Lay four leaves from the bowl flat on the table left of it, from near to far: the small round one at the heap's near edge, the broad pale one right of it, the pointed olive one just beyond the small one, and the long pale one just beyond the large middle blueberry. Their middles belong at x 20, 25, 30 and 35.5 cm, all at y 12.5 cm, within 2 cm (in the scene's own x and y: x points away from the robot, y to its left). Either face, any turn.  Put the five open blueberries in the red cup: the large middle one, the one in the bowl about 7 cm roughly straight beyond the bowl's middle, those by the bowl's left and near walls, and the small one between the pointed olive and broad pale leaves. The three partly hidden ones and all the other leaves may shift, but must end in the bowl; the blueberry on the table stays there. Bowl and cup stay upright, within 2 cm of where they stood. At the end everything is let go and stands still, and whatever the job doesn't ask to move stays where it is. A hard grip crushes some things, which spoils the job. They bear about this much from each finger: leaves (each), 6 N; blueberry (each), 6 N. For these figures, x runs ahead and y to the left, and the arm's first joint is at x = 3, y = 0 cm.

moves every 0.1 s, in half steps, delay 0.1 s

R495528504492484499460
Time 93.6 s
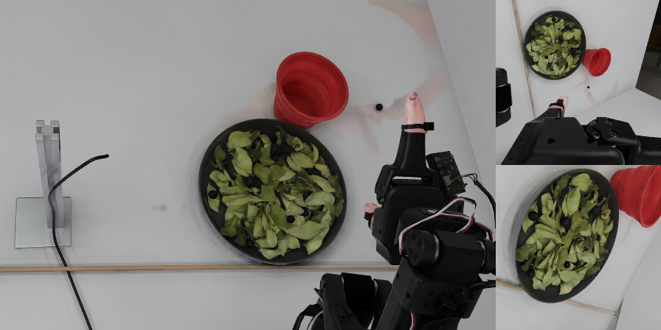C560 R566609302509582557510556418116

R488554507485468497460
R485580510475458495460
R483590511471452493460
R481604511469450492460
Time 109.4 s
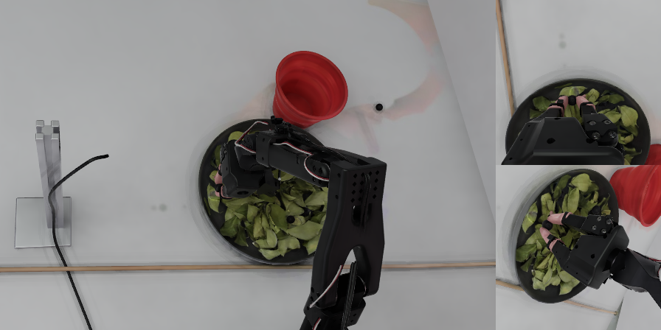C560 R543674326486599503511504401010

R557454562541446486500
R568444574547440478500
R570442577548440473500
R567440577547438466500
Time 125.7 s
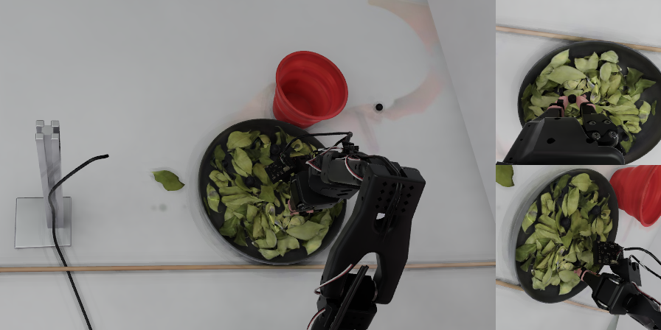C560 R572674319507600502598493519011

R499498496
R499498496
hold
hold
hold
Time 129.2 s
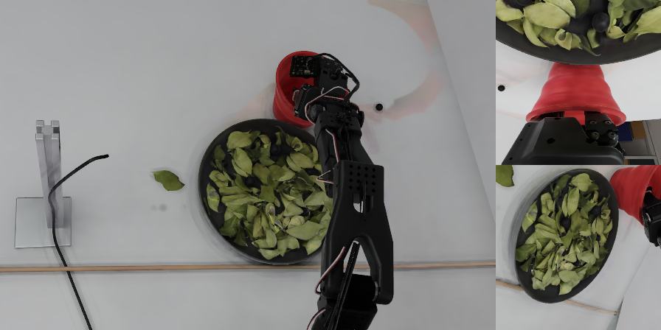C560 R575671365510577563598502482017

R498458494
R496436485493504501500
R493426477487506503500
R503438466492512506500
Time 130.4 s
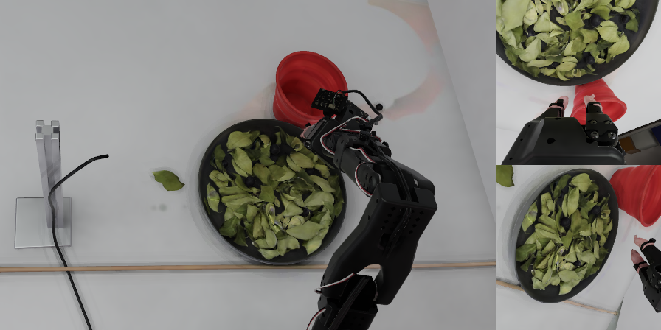C560 R574660338511588546583518446023

R511558392487560524500
R509562399487556522500
R507560413489548517500
R503560445491528511500
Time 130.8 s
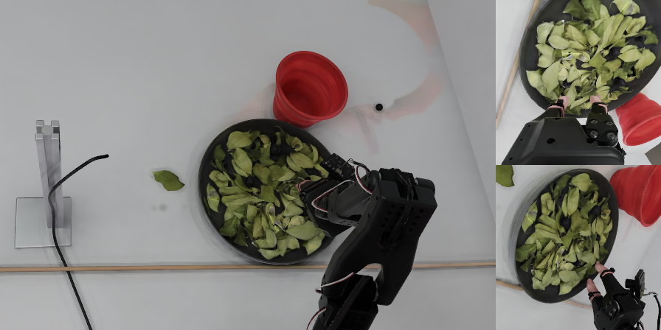C560 R574670319511592537552526419028

R497558474495510507500
R498534494
R500512500
R502500506
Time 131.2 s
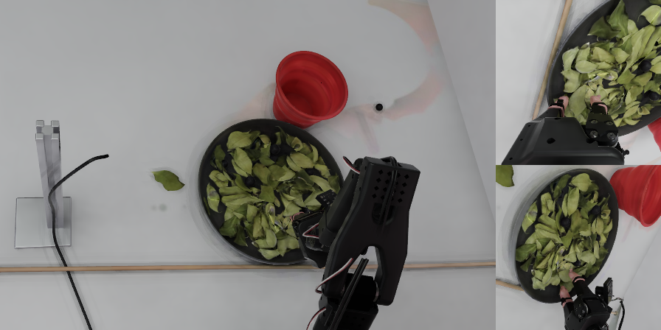C560 R575679312511594531543524413028

R501500507
R501500507
R502500509
R501500504
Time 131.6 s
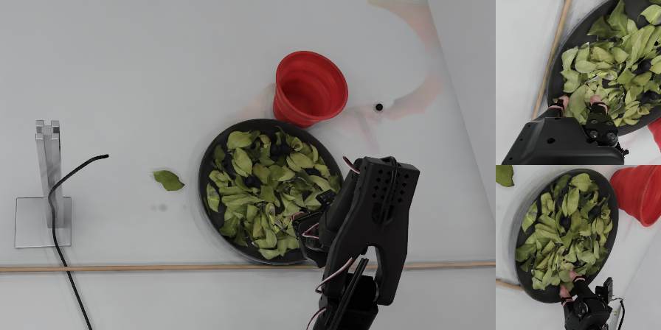C560 R575679313511594532543524413028

hold
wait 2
R500512500499498498500
R501522502499496498500
R500520500
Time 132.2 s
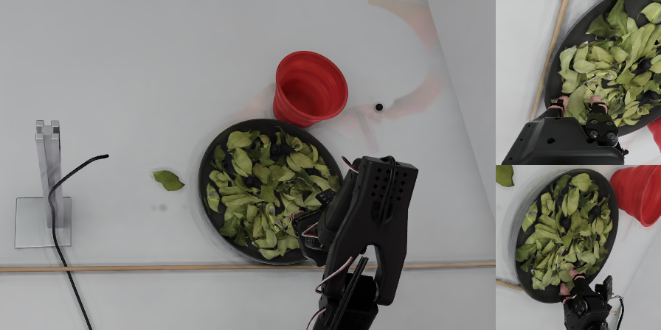C560 R575680313511594532543525413028

R497514500497498500500
R497508500
R499506498
R499504496497498500495
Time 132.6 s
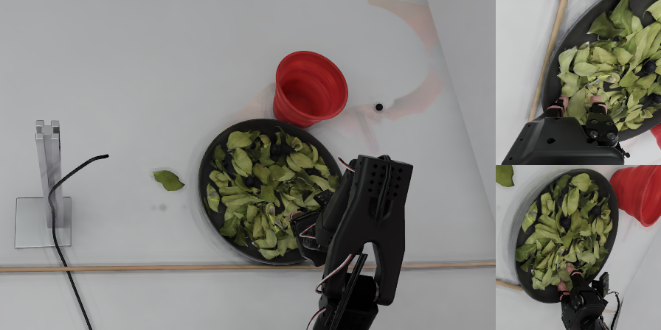C560 R575683314511594533543525413028

R498502494497498500495
R498502494497498500495
R500502494497500500495
R500502494497500500495
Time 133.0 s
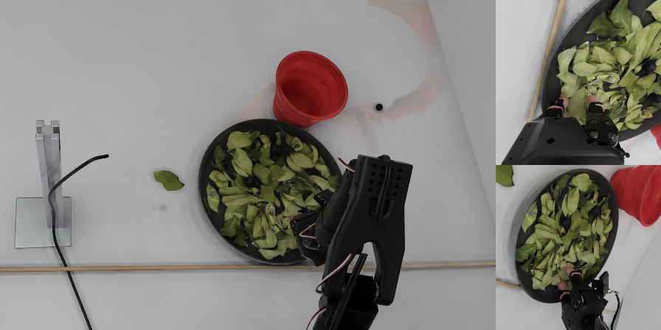C560 R575683314511594533543525413023

R499502496497500500495
hold
hold
hold
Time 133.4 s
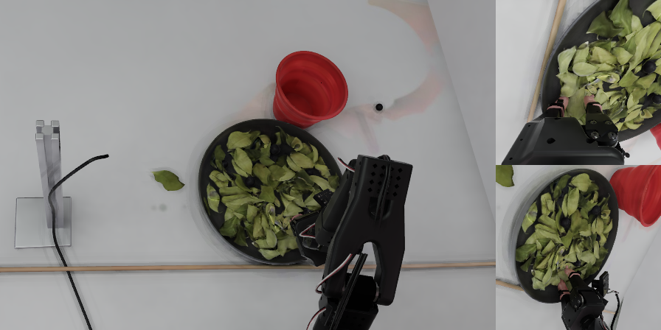C560 R575683314511594533543525413020

R504486499
R507470496500504497500
R507452499
R504442502500504497500
R502460509
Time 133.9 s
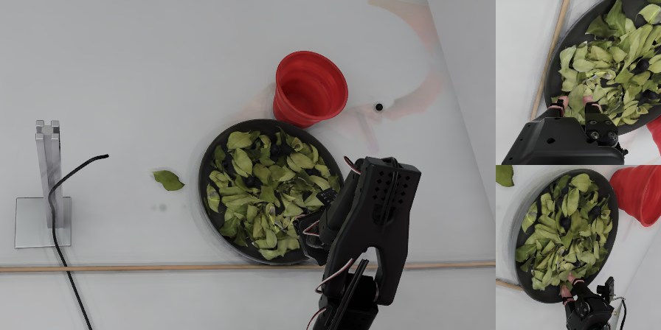C560 R575679313511594531543524413018

R504484507
R505496503
R504496502
R504496502
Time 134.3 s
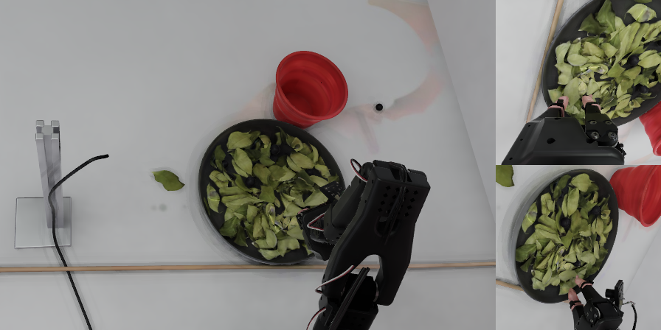C560 R574674314511594532543524413018

R504496502
R504498502
hold
hold
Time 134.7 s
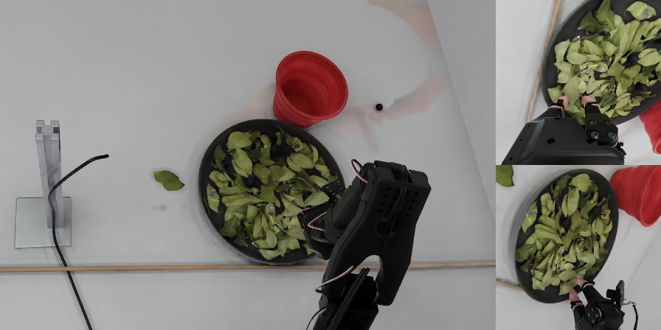C560 R575674314512594532543524413018

hold
hold
R503520500503504500510
R506542500504508502510
R504532499503506503507
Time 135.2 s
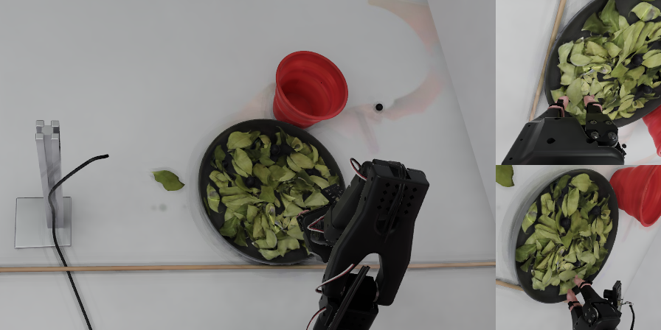C560 R575675313512594531543523413020

R500512500
R500500506
R501500504
R502500506
R501500507
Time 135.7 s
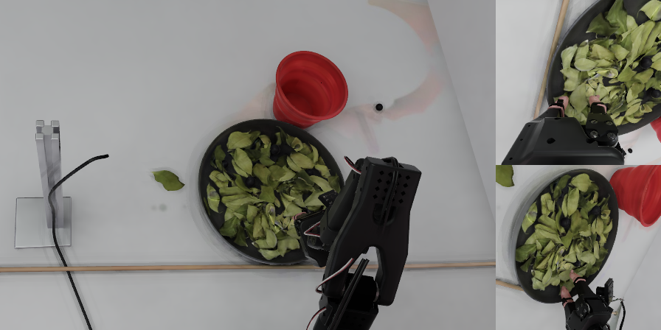C560 R576679312512594531541524412027

R501500504
hold
hold
hold
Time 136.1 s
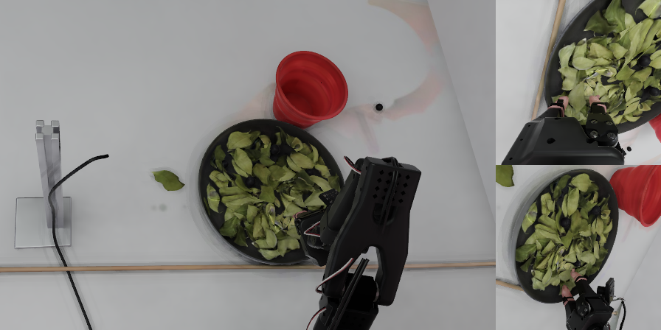C560 R576679313512594532540525412027

R494512502501494502500
R488526502501490502500
R489524499497492503500
R490516498494496502500
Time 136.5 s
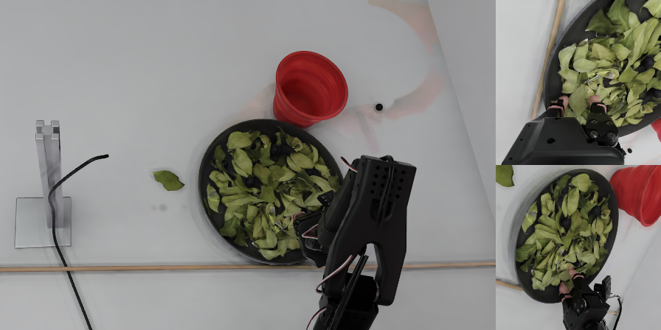C560 R576681313512594533541526412027

R494508500
R494506500
R493504495496498501495
R493504495496496501495
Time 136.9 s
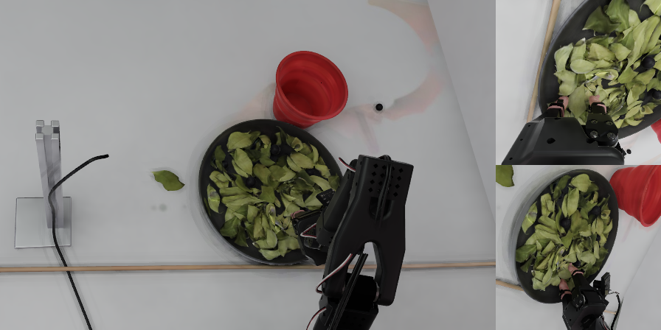C560 R576682315512593534541527413026

R494504492496496501495
R495504494496498501495
R495502497498498501495
R496502495497498500495
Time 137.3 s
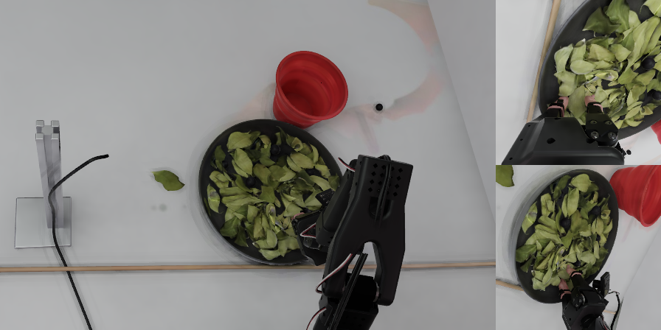C560 R576683315512593534541527413021

R496502495
R497502497
hold
R502486496497502500500
R507470496499504498500
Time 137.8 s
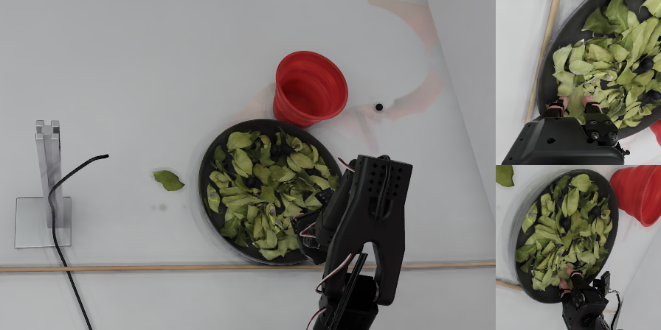C560 R576682315511593534541527413019

R507452496500504497500
R508442504505506496500
R506458510507504496500
R505482512507502499500
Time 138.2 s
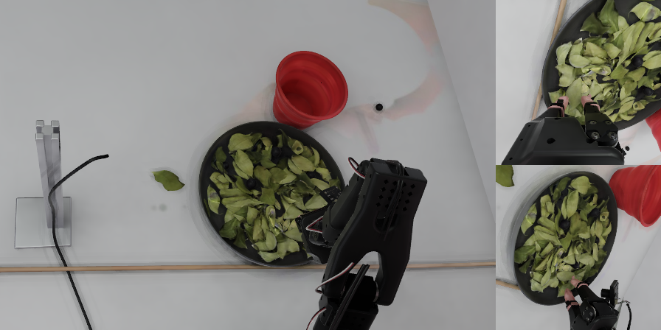C560 R575675313511595530541523412017

R505494506
R505494506
R505494506
R505494506
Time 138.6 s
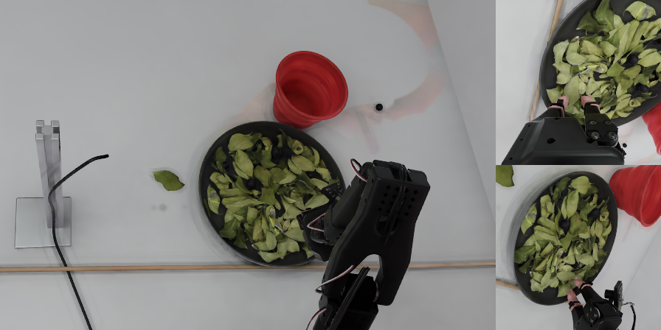C560 R575674313511594531541524412017

R504496505
R504498502
hold
hold
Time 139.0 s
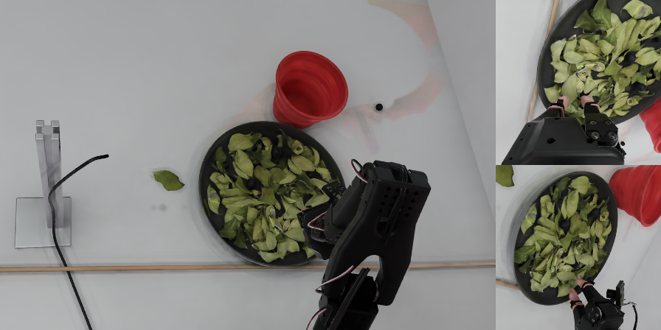C560 R575674314511594532541525412017

hold
hold
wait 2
R503506497498536513516
R506512498494572524516
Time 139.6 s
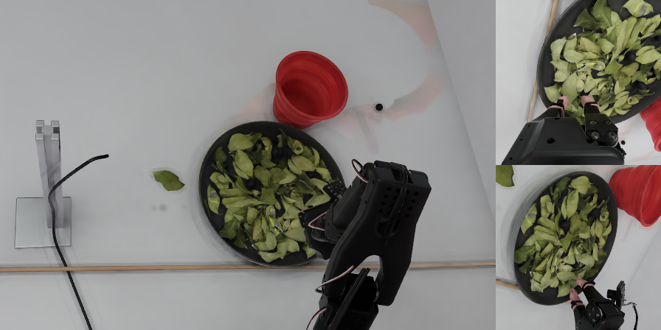C560 R575674313512594531536525410019

R510526499494570521512
R512538505500554513500
R507528499498528507500
R503510500498508501500
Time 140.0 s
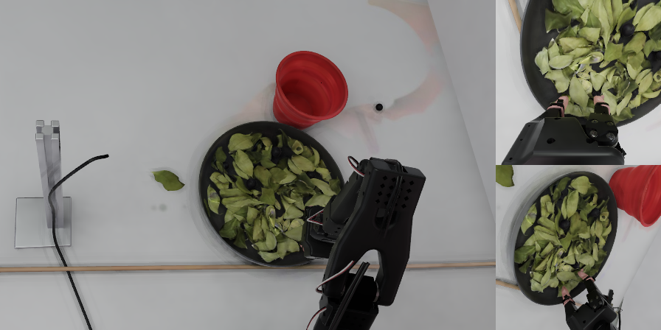C560 R577679312512597522492523403032

R502502506
R501502504
hold
hold
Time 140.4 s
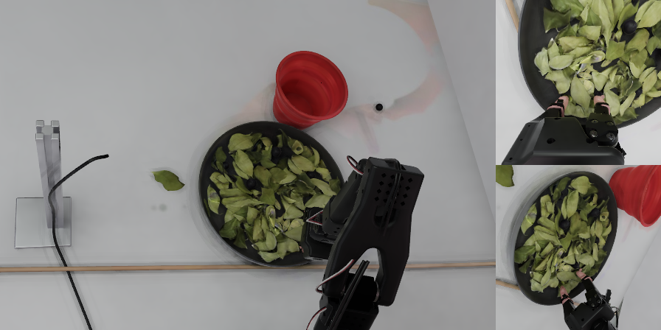C560 R577679312512597521490523403032

R495514504501498502500
R490526503503494503500
R491522505503494503500
R494514502
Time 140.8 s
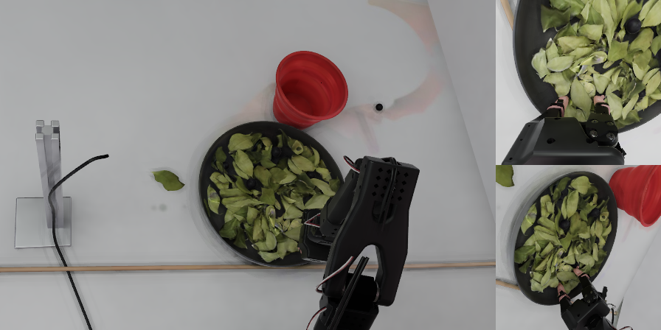C560 R577682313512597522490523403032

R496508501
R496506498
R496504498
R497502497
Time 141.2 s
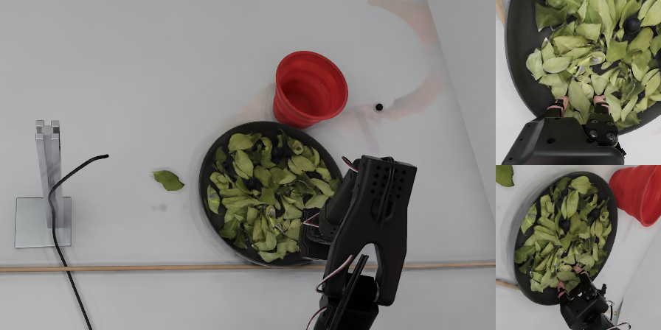C560 R578683314512597523490525404032

R497502497
R495502497
R497502497
R497502497
hold
R497502497
hold
R499502498498500501495
R499500498500500500495
R499500498500500500495
R497500500500500500495
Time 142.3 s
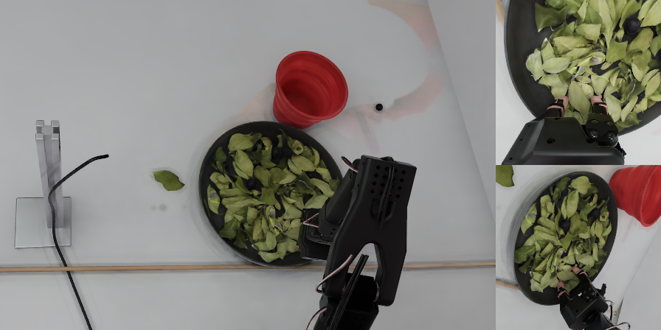C560 R578683314512596524490525404029

R498500501500500500495
R499500498500500500495
R499500498500500500508
hold
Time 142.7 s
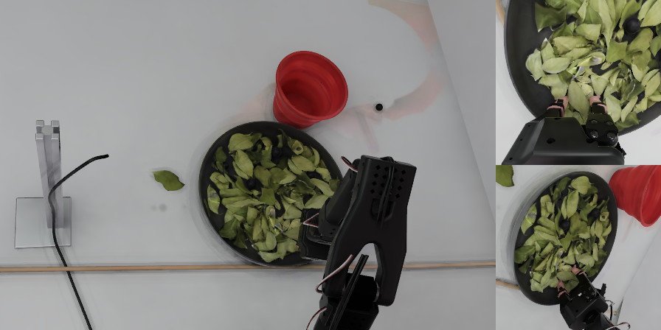C560 R578683314512596524490525404027

hold
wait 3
R500500500503500500500
R499500498507500499500
R499498498507498499500
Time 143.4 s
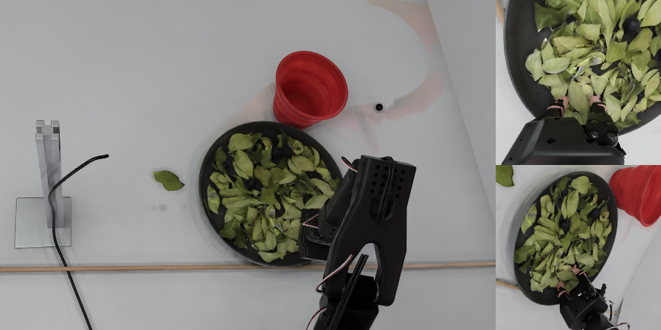C560 R578683314512596525490527404027

R499498498507498499500
hold
hold
R504494499502502499500
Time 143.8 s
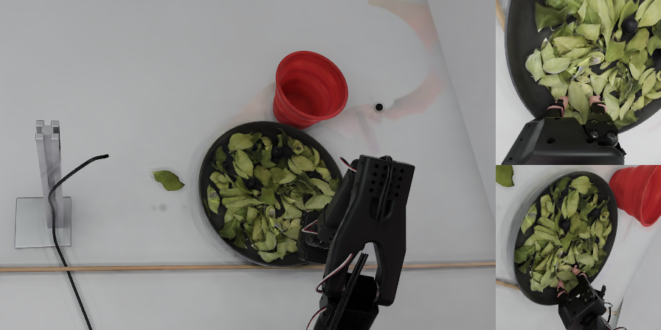C560 R577683314512595529491530405027

R508486501
R507476499500504497500
R507466502
R508456506
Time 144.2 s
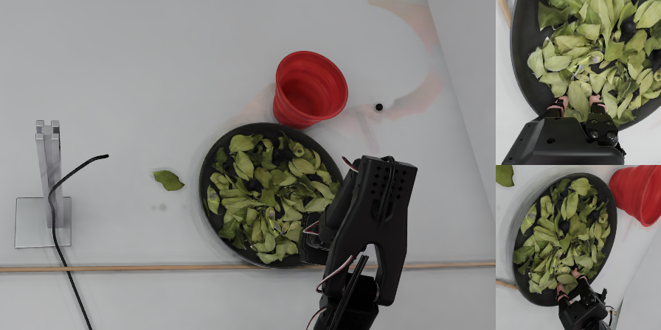C560 R577681313512595528491530405027

R508450506
R508466506
R506484508
R505494503
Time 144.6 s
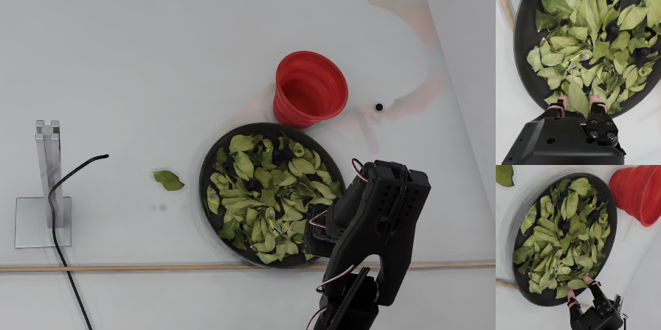C560 R576675314512595529491530405027

R506496500
R507496502
R507496502
R504496505
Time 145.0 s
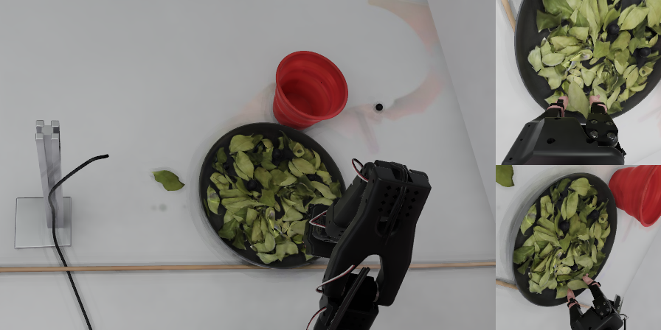C560 R576674313512595529490530405027

R503498500
R504498499
hold
hold
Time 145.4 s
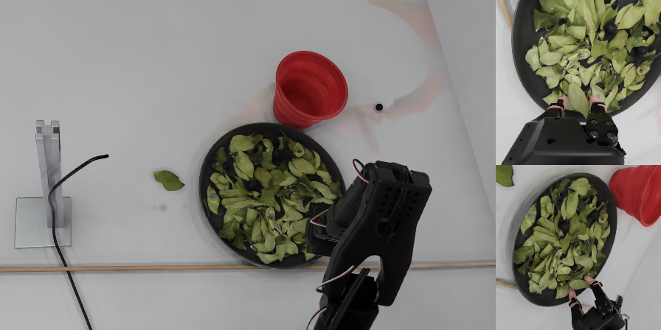C560 R577674314513595530490531405027

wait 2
R474496503493462498500
R445492507488424495500
R434486514490408495500
R429486515490404495500
